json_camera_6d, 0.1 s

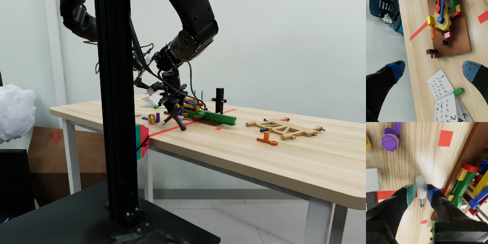R -21 -21 900, 13 88 45, 49 -45 75, 16. L -83 -169 1045, 81 59 6, -57 80 -19, 93. Camera 230, 0 -97 -25
{"right": {"position": [-0.021, -0.021, 0.900], "rotation": [-0.863, -0.125, 0.489, 0.488, -0.454, 0.745], "gripper": 0.016}, "left": {"position": [-0.083, -0.169, 1.045], "rotation": [0.159, -0.122, -0.980, -0.571, 0.798, -0.192], "gripper": 0.093}}

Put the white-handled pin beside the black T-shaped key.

{"right": {"position": [-0.021, -0.016, 0.902], "rotation": [-0.860, -0.123, 0.496, 0.498, -0.418, 0.760], "gripper": 0.000}, "left": {"position": [-0.084, -0.169, 1.045], "rotation": [0.159, -0.121, -0.980, -0.571, 0.798, -0.192], "gripper": 0.094}}
